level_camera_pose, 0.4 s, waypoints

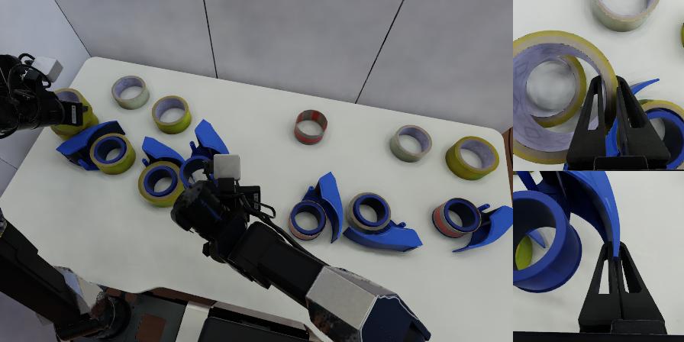R -49 568 250, -4 54 84, 100 1 4, 4. L -404 576 429, 15 74 65, 98 -1 -21, 12. Camera 690, 0 91 42, 100 0 0
R488642312496554584600501504004 L399644357515574565598499479012

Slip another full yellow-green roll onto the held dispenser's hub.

R488642312496554584600501504000 L419635341544570556578501438000
